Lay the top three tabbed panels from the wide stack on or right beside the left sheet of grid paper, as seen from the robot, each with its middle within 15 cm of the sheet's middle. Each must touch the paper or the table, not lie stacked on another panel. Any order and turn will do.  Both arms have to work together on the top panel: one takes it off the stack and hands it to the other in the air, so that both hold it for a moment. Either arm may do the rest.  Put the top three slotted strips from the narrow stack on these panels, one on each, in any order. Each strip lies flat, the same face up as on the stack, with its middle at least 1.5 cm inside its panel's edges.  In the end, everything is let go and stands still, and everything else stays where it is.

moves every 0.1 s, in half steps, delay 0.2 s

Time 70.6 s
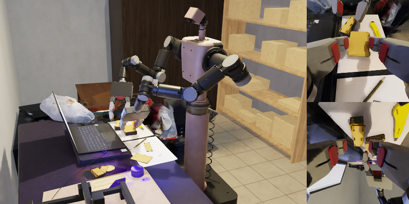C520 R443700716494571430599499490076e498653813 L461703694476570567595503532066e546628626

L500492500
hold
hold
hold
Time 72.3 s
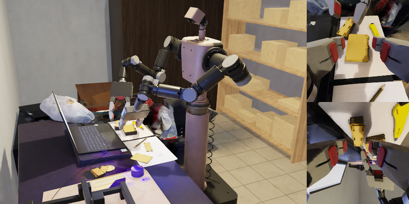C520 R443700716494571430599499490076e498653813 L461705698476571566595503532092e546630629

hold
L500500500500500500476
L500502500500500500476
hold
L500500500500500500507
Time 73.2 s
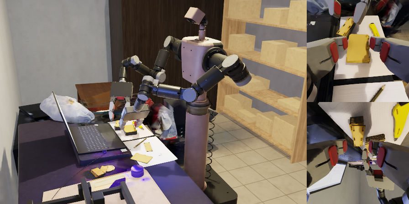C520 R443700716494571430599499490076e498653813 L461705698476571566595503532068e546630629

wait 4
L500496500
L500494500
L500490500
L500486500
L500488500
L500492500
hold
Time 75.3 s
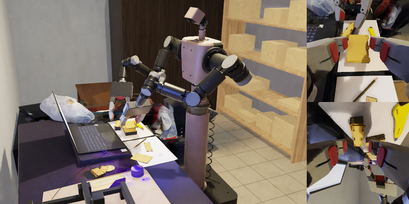C520 R443700716494571430599499490076e498653813 L464696691470570564592504539068e554638621

L556506391500474500500
L559506389500474500500
L559506389501474498500
L557506389499472497500
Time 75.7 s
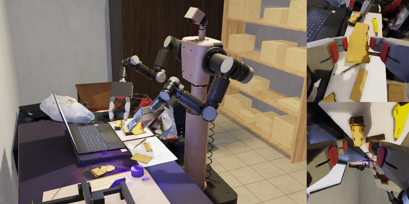C520 R443700716494571430599499490076e498653813 L476697667458570557583504556068e574650610

L557504389498472499500
L557504389500472500500
L557504389500472500500
L557504389500472500500
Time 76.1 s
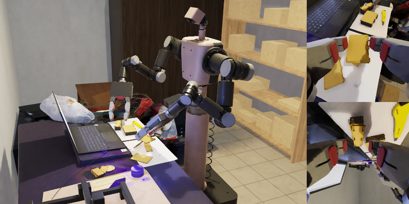C520 R443700716494571430599499490076e498653813 L488698643447570547569503573068e594654604

L557504389500472500500
L552504397498476499500
L548506409498478499500
L535512432500482500500e530510523
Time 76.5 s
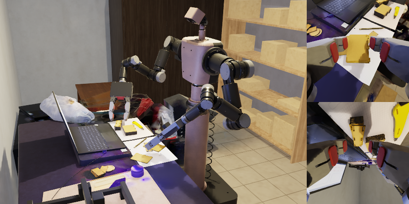C520 R443700716494571430599499490076e498653813 L500698620439570536553503585068e610656604

L525520454500488500500e515512522
L513528475502492501500
L507538487
L503536497
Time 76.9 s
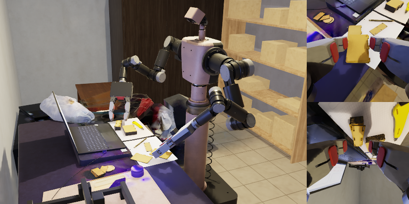C520 R443700716494571430599499490076e498653813 L506702608435570529544504590068e616657608

L502530501
L500516500
hold
hold
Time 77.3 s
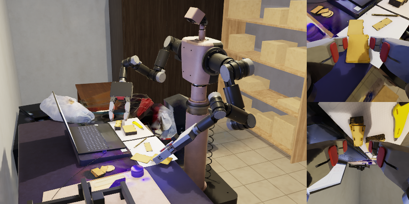C520 R443700716494571430599499490076e498653813 L506708607435570529544503590068e617659610

hold
L502502501
L502506501
L500504500500500500526
L500500500498500499526
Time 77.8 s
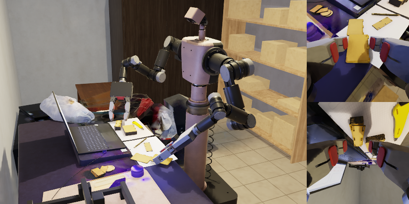C520 R443700716494571430599499490076e498653813 L506708607435570529544503590068e617659610

L502498501500500500507
L500496500
L500486500
L500474500
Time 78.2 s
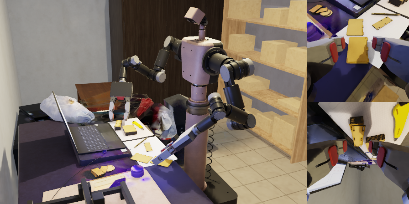C520 R443700716494571430599499490076e498653813 L506708608435570529544503590092e617659610

L495458509498502499500e480496491
L491450518498506499500e471494485
L470462553499514502500
L455480584500520500500
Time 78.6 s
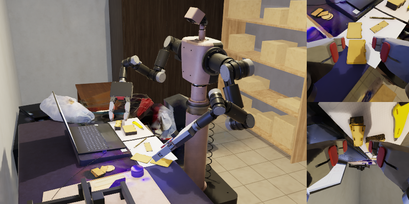C520 R443700716494571430599499490076e498653813 L506701610436571530545503589092e613658608

L448490605500526500500
L442494613499528502500
L443494618500530500500
L441494617500530500500
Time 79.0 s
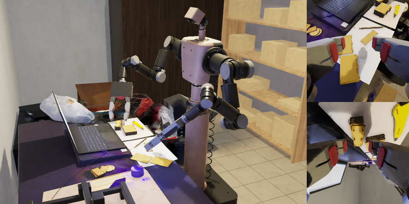C520 R443700716494571430599499490076e498653813 L495698631442571541561504579092e601657606

L442492615500528500500e405492521
L443492618500528500500e403486529
L439490618501528503500
L441492617499530502500
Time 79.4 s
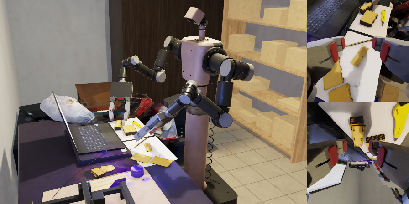C520 R443700716494571430599499490076e498653813 L482697656453571553576503564092e581653609

L442494615500530500500
L442492615500528500500
L446494608500526500500
L452496598500524500500
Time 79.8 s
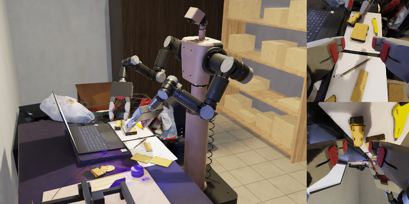C520 R443700716494571430599499490076e498653813 L469696681465571561589503546092e562644617

L464506570500516500500
L478514545500510500500
L490520522
L499526504
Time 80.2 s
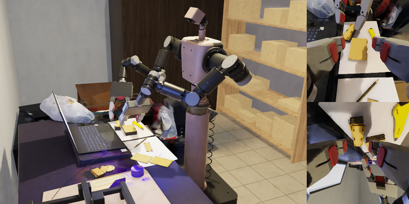C520 R443700716494571430599499490076e498653813 L461699697474571565594504533092e548634626

L501514503
hold
hold
hold
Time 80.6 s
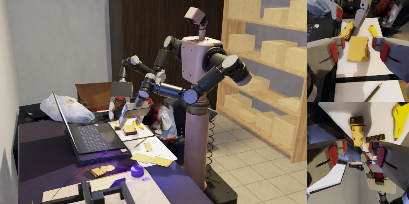C520 R443700716494571430599499490076e498653813 L461701698474571566594504533092e547632628

hold
R498504499500498500483 L500506500
R497508501500496500483 L501510503
R497512501 L503514503500502500500
R496518501500496500500 L503518503e493490508
R497516501 L501516503
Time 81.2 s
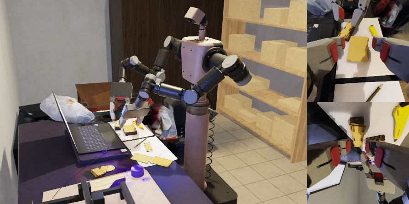C520 R443702716495571429600499492058e497652814 L461703698475571566595504532092e547632629

R499514502 L500512500e494490506
R500512500 L500506500e494490504
R500510500 Le494490504
R500506500 Le494490504
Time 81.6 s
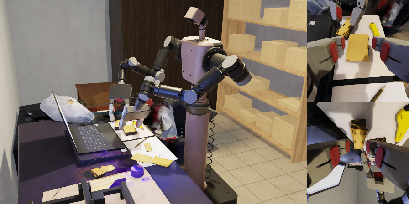C520 R442705716496571429600499493057e497652814 L461706699475571566595504532092e547632629

Le494490504
Le494490504
Le494490504
Le494490506
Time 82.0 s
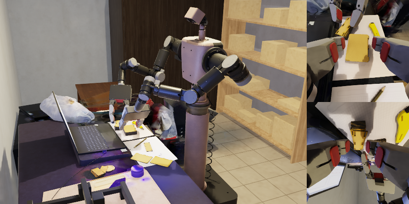C520 R442705716496571429600499493055e497652814 L461706699475571566595504532092e547632629

Le494490506
Le494490504
Le494490504
Le494490504
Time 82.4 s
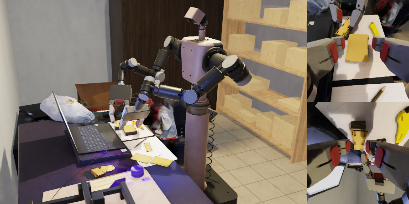C520 R442705716496571429600499493055e497652814 L461706699475571566595504532092e547632629

Le494490504
Le494490506
Le494490506
Le494490504
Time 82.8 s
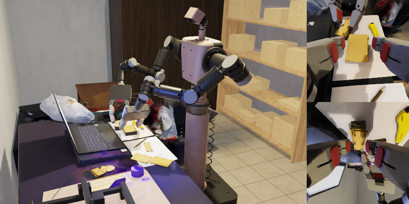C520 R442705716496571429600499493057e497652814 L461706699475571566595504532092e547632629

Le494490504
Le494490506
Le494490506
Le494490504
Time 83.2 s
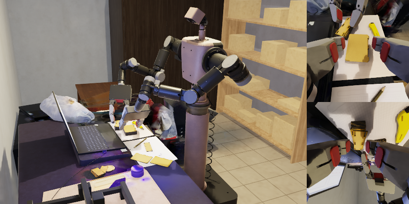C520 R442705716496571429600499493058e497652814 L461706699475571566595504532092e547632629

Le494490504
Le494490504
Le494490504
Le494490506
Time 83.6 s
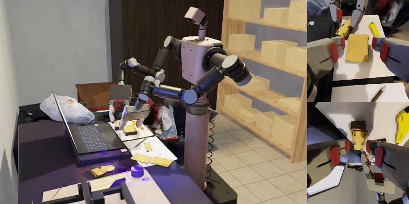C520 R442705716496571429600499493056e497652814 L461706699475571566595504532092e547632629

Le494490506
Le494490504
Le494490504
Le494490504
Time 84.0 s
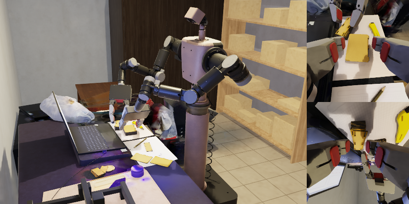C520 R442705716496571429600499493055e497652814 L461706699475571566595504532092e547632629

Le494490504
Le494490506
Le494490506
Le494490504
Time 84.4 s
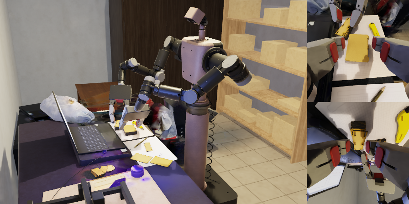C520 R442705716496571429600499493054e497652814 L461706699475571566595504532092e547632629

Le494490504
Le494490504
Le494490504
Le494490506
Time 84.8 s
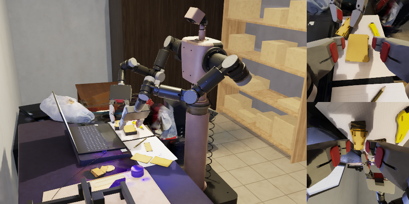C520 R442705716496571429600499493058e497652814 L461706699475571566595504532092e547632629

Le494490506
Le494490504
Le494490504
Le494490504
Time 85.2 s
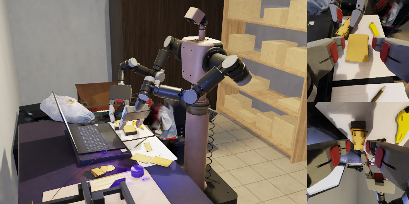C520 R442705716496571429600499493059e497652814 L461706699475571566595504532092e547632629

Le494490506
Le494490506
Le494490504
Le494490504
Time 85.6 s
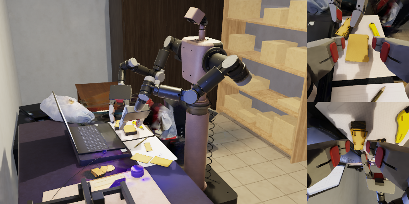C520 R442705716496571429600499493057e497652814 L461706699475571566595504532092e547632629

Le494490504
Le494490504
Le494490506
Le494490506
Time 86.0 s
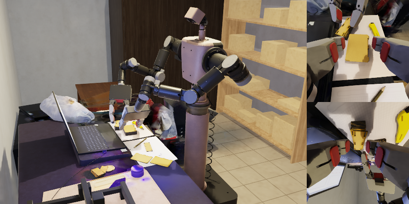C520 R442705716496571429600499493055e497652814 L461706699475571566595504532092e547632629

Le494490504
Le494490504
Le494490504
Le494490506
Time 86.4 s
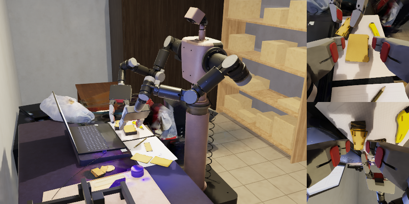C520 R442705716496571429600499493055e497652814 L461706699475571566595504532092e547632629

Le494490506
Le494490504
Le494490504
Le494490504
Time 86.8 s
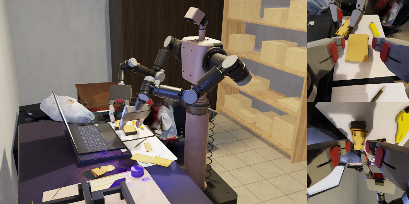C520 R442705716496571429600499493055e497652814 L461706699475571566595504532092e547632629

Le494490506
Le494490506
Le494490504
Le494490504
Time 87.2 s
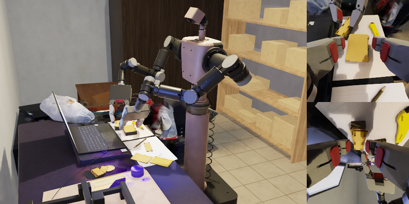C520 R442705716496571429600499493058e497652814 L461706699475571566595504532092e547632629

Le494490504
Le494490504
Le494490506
Le494490506
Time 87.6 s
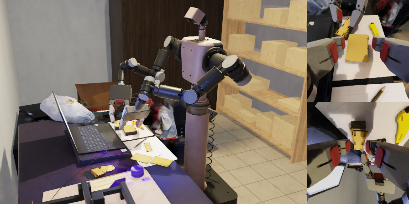C520 R442705716496571429600499493059e497652814 L461706699475571566595504532092e547632629

Le494490504
Le494490504
Le494490504
Le494490504
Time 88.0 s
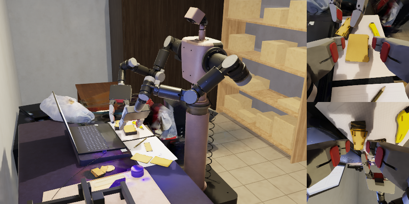C520 R442705716496571429600499493058e497652814 L461706699475571566595504532092e547632629

Le494490506
Le494490506
Le494490504
Le494490504
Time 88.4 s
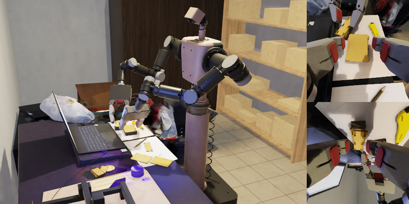C520 R442705716496571429600499493056e497652814 L461706699475571566595504532092e547632629

Le494490506
Le494490506
Le494490504
Le494490504
